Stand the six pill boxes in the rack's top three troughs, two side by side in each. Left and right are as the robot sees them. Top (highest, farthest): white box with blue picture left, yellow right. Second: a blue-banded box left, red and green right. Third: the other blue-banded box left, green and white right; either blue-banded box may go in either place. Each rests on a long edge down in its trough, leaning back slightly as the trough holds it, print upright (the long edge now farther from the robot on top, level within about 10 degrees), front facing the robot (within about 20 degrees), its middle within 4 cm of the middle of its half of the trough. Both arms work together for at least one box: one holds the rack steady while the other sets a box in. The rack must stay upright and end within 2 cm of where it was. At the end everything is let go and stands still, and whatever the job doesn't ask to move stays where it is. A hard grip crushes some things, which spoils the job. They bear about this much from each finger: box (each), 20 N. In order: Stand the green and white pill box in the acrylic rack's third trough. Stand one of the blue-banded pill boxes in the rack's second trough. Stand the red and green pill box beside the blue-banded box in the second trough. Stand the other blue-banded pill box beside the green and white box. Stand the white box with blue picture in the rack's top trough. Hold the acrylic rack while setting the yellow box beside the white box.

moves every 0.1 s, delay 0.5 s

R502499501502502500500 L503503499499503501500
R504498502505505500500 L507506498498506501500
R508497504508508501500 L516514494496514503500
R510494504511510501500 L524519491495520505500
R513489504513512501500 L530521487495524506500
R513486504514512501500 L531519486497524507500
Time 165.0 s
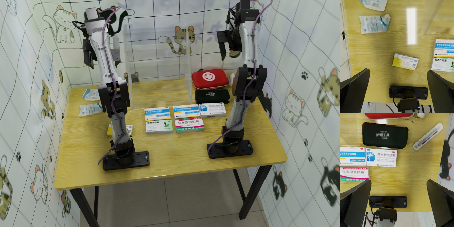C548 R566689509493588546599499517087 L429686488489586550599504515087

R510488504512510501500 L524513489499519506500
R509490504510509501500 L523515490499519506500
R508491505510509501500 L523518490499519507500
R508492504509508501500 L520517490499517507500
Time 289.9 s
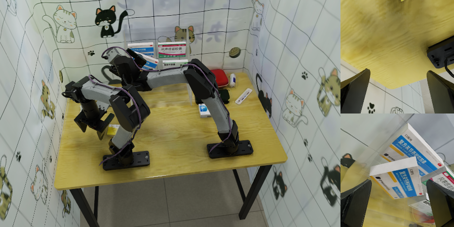C548 R455704518486511598569430518087 L416741440504600508588500453087

R548515492483494489494
R550516491483494489489
R537507493488495493489
R536505492488495493489
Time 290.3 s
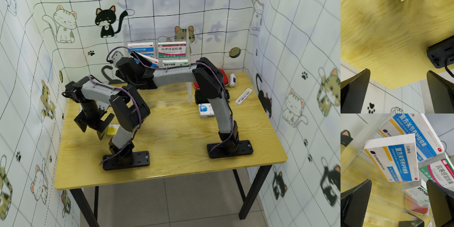C548 R466706512485525595560426529087 L416741440504600508588500453087

R538508491487495493489
R547512490485494491489
R538505492488496493489
R537504491488495493489
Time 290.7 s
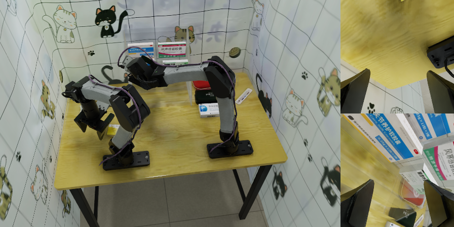C548 R479714511485541590549424542073 L416741440504600508588500453087

R538507490487494492489
R547514488485493489489
R538507491489495491489
R536507489488494491489
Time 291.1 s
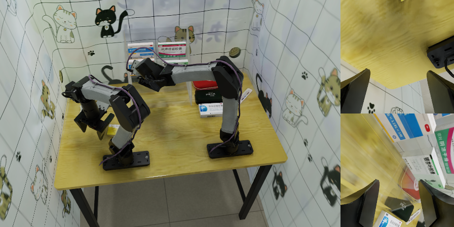C548 R487718509485550585543426552060 L416741440504600508588500453087

R538509488487493490489
R547514487485492489489
R551514486484492488489
R549514485484491488489
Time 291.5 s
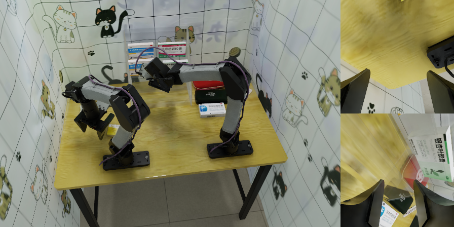C548 R499724507487562577536430562042 L416741440504600508588500453087

R547515483483491488489
R534510485487492491489
R535511485487492491491
R537512484486491491494
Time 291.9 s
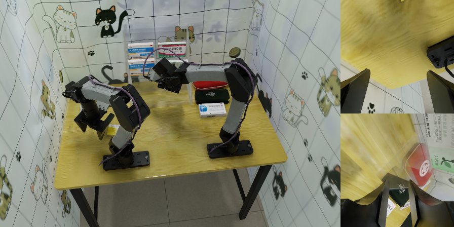C548 R507728506489570570528434570028 L416741440504600508588500453087

R546515483484491489500
R548516483483491489500
R546517482483490489500
R544518482483490489500
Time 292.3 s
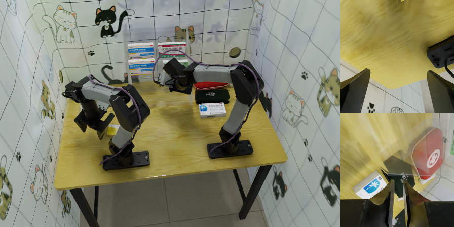C548 R519734504494579560519441579012 L416741440504600508588500453087

R532511483487491492500
R527511486487491493500
R523511488487492493500
R524513489487493493500
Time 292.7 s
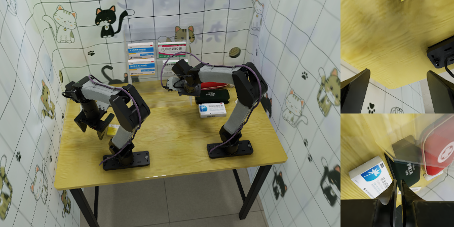C548 R533741502501588548509452587006 L416741440504600508588500453087

R522515488487493493500
R518513487488494494500
R514512489489495495500
R511510491491495496500
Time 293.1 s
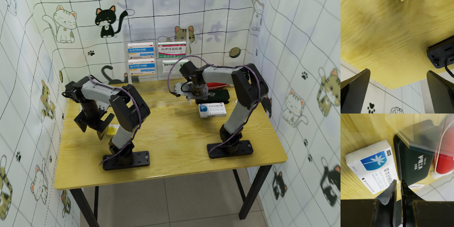C548 R541745501505591541502459591006 L416741440504600508588500453087

R510511492491496497500
R510510492492497498500
R508509494493497498500
R507506494494498499500
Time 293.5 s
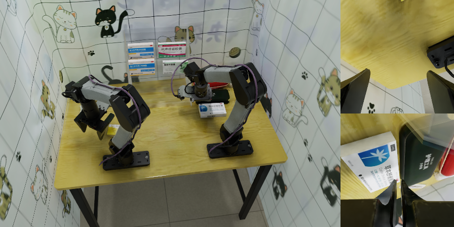C548 R546749501509593535496466594006 L416741440504600508588500453087

R505505494495498500500
R504505495495498500500
R504504494495498500500
R504503494495499500500
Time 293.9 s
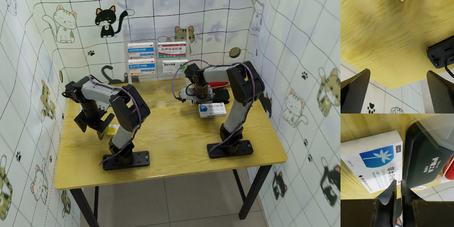C548 R547752501512594531493470595006 L416741440504600508588500453087

R504501493496499500500
R504501493496499501500
R504501493496499500500
R504501493496499500500
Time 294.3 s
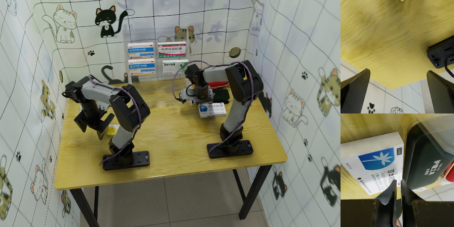C548 R548754501513595530492471595006 L416741440504600508588500453087

R504500493496499500500
R503500494497499500500
R503500494
R503499495
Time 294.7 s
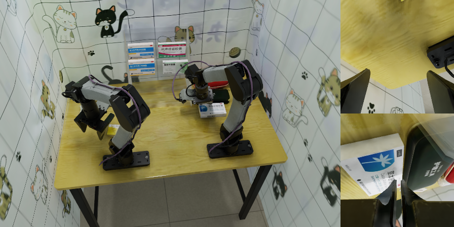C548 R548754501512595530492471595006 L416741440504600508588500453087

R502498497
R501497499
R500497500
R500497501
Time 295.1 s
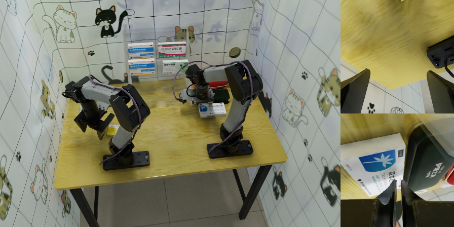C548 R548755501511595528492473596006 L416741440504600508588500453087

R500498501
hold
hold
hold
